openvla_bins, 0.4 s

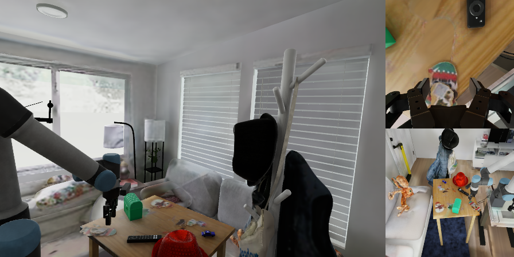R -381 418 962, -5 99 9, 6 10 -99, 61. Camera 608, 5 -99 -10

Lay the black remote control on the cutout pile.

199 142 114 128 120 127 184
